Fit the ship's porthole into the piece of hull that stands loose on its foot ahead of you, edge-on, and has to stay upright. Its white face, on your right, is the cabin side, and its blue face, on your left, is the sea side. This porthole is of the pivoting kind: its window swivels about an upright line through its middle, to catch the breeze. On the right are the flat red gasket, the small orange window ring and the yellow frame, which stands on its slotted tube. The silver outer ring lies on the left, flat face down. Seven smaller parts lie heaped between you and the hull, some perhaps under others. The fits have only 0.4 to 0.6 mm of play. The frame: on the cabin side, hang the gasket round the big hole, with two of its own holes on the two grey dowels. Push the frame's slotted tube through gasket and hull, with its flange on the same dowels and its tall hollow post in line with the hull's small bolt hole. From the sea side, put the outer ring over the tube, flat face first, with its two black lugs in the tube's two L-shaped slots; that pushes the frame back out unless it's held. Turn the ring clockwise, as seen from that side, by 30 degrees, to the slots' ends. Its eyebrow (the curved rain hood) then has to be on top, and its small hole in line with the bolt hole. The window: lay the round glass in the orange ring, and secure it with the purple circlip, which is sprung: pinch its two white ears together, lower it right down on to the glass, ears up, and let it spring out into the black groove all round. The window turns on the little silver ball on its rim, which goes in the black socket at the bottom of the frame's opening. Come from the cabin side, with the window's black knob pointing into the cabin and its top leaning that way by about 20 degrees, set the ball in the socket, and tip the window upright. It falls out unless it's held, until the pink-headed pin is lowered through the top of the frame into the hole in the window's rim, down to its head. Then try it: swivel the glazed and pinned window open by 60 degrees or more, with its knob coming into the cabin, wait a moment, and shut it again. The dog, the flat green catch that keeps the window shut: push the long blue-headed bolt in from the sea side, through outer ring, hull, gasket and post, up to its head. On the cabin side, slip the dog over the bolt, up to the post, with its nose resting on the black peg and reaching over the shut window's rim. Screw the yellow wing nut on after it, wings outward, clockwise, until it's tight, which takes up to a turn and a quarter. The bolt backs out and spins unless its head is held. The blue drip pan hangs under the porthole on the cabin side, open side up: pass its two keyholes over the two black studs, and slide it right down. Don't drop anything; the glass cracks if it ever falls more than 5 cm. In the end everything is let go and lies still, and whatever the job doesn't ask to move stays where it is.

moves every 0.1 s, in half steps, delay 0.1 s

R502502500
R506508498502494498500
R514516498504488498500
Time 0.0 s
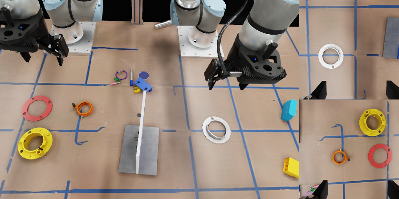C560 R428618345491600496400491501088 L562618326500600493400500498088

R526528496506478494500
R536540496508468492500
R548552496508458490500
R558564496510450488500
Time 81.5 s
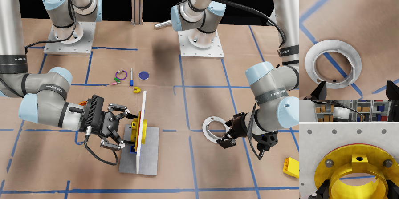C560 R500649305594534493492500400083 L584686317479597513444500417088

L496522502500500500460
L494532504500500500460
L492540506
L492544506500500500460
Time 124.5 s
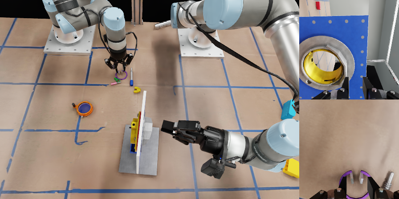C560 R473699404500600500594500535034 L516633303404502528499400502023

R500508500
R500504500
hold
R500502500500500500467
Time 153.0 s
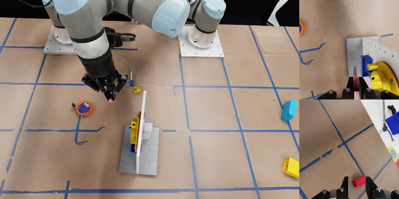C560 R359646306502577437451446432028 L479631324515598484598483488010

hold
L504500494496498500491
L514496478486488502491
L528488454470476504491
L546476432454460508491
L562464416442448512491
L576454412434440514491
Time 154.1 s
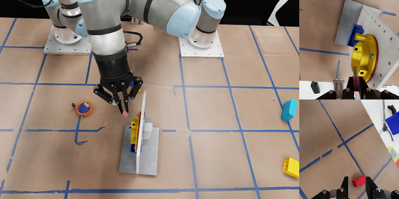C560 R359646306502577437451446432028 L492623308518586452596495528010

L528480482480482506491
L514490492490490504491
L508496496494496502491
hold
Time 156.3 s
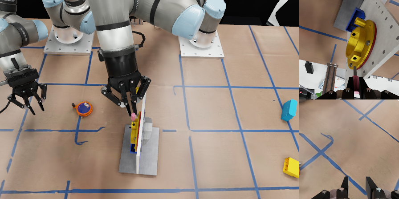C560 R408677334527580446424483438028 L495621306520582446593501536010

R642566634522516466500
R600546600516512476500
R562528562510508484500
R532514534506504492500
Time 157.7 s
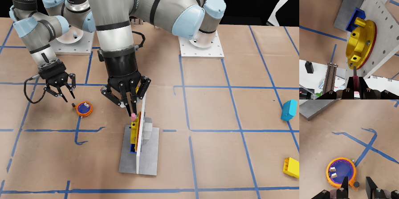C560 R426686351535580451418500442028 L495621306520582446593501536010

R500532496500498498490
R500538498
R500540498
R500536498
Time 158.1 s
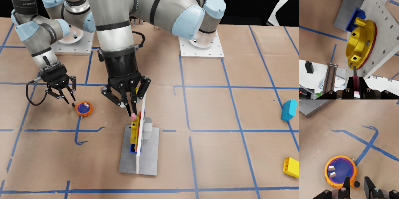C560 R426690351536580451419501442019 L495621306520582446593501536010

R500536500500500500505
R500534500500500500506
R500530500500500500506
R500528500500500500506
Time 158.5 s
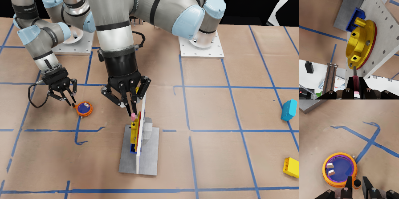C560 R426694351536580451419501442023 L495621306520582446593501536010

R500520500
R500514500
R500508500
R500504500
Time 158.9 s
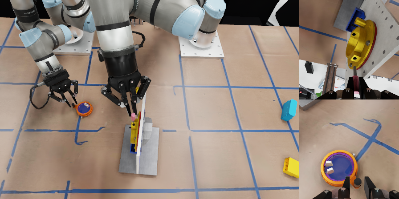C560 R426696351536580451419501442024 L495621306520582446593501536010

R500502500500500500476
R500502500500500500476
R500502500500500500476
hold
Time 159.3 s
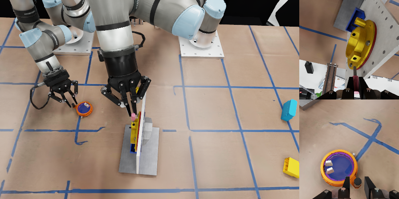C560 R426696351536580451419501442012 L495621306520582446593501536010

R500500500500500500489
R500500500500500500490
R500498502500500500490
R500498502
R500486502
R498474500
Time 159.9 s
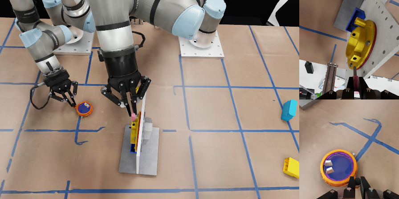C560 R426696351536580451419501442011 L495621306520582446593501536010

R498472498
R498466498502506498490
R498460496504510494490
R498456496506514492490
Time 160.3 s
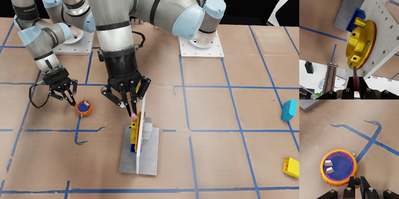C560 R426693351536580452418502442011 L495621306520582446593501536010

R498452496506518490490
R498456496506516492490
R498468498516538478490
R498478498526560464490
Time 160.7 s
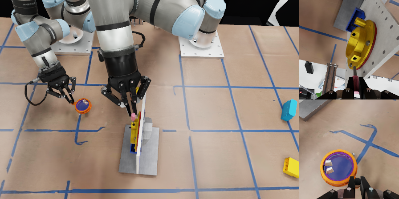C560 R426688351536580451414507449011 L495621306520582446593501536010

R498488498536582450490
R498492496542596440490
R498494496534578452490
R498496496524556466490
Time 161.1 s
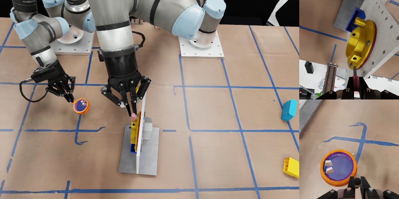C560 R426687351536580452407531482011 L495621306520582446593501536010

R498496496514532480490
R498496496506516490490
R498496496502508496490
R498496496
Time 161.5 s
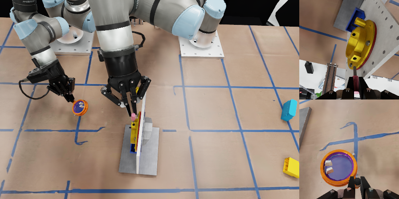C560 R426687351536580452408540497011 L495621306520582446593501536010

R498498496
R498498496
hold
hold
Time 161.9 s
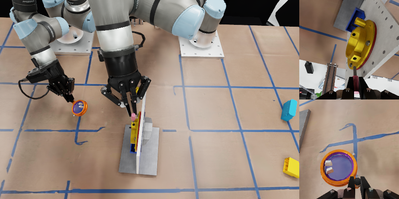C560 R426686351536579451408540498011 L495621306520582446593501536010

hold
hold
hold
hold
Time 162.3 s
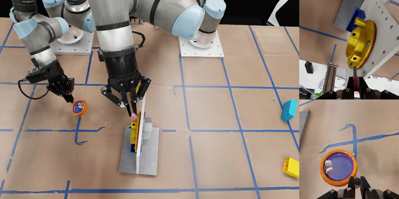C560 R425686350536580451408539497011 L495621306520582446593501536010

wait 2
R502498500
R502496496500502498490
R506492488500506494490
R508486478500510490490
R512478466498514486490
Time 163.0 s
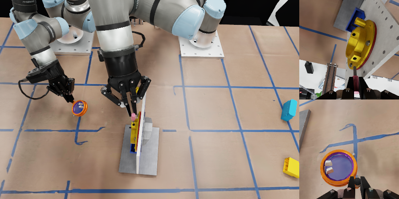C560 R426686350536579451409541498011 L495621306520582446593501536010

R516472456498518480490
R520466448498522476490
R526462440498524472490
R530456436498528468490
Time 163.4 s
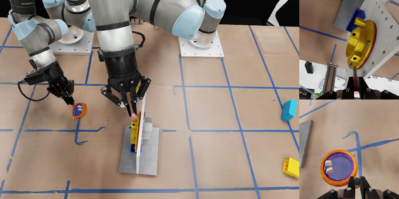C560 R428683345538576447412548505011 L495621306520582446593501536010

R536452430498530462490
R542446428500530458490
R546444424500530454490
R552440424502530450490
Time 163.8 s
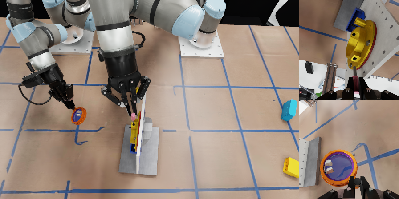C560 R432677336543569442422561515011 L495621306520582446593501536010

R558438424504530446490
R562436426506528444490
R568436430508526440490
R572436434510524438490
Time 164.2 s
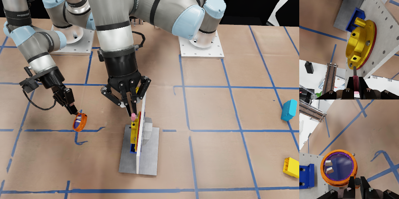C560 R439670327550560437440576525011 L495621306520582446593501536010

R576436440512522436490
R580438446514520436490
R584438452516516436490
R586442458518512436490
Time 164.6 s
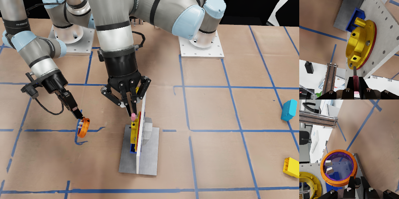C560 R448662320558549435465587534011 L495621306520582446593501536010

R586444464520510436490
R586448472522506436490
R586452480524504438490
R584456486526500440490
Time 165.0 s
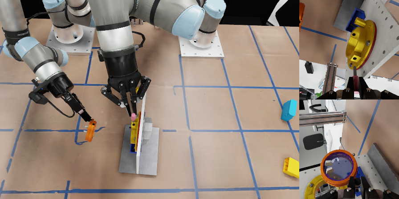C560 R458656316567537436490590542011 L495621306520582446593501536010

R582462492528498444490
R578466498528496448490
R574470502528494452490
R570474506526494454490
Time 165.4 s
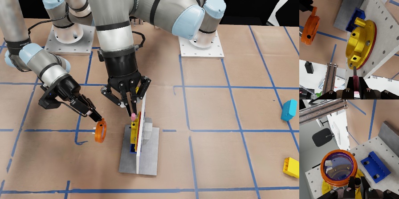C560 R468651315575528440510584553011 L495621306520582446593501536010

R566478508526492458490
R560482510524492464490
R554486512522492468490
R546488512520492472490
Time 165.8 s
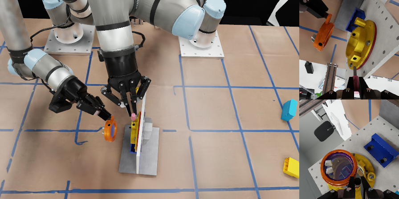C560 R476649316581521445522576562011 L495621306520582446593501536010

R538492512516494478490
R530494510514494482490
R522496508510496488490
R514498504506498492490
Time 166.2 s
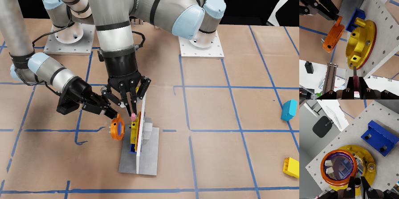C560 R480648317584517449527569567011 L495621306520582446593501536010

R508498502
hold
hold
hold
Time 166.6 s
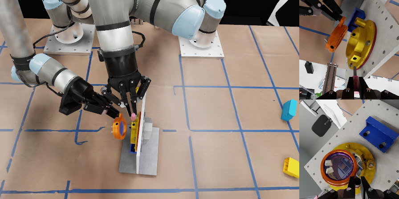C560 R481647317585516449528567568011 L495621306520582446593501536010

hold
hold
R506500500
R510502498
R514502498
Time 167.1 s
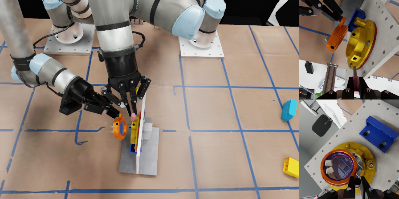C560 R482647317585516449528567568011 L495621306520582446593501536010

R516502498
R516502498
R516502498500498500490
R514502498
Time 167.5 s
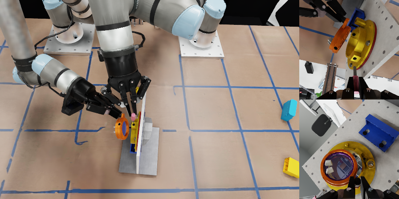C560 R484648317585516449528567568011 L495621306520582446593501536010

R514502496
R512502496
R512502496
R510502498
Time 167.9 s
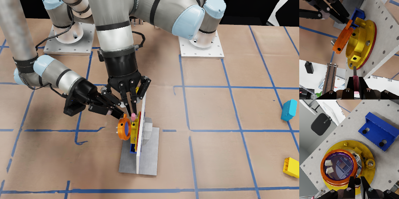C560 R485648317585516450528568568011 L495621306520582446593501536010

R508502498
R508502498
R508502498
R508502498498500502490
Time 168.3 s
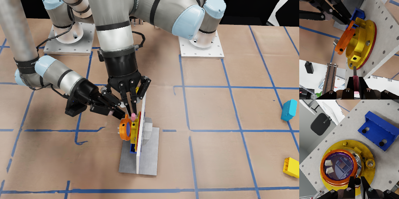C560 R486648317585516450528567569011 L495621306520582446593501536010

R508502500
R506502500
R506502500
R506502498
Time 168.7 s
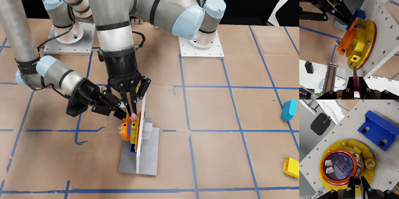C560 R487648317585516450527568568011 L495621306520582446593501536010

R506502498500500502490
R506502498
R506502498
R504500500
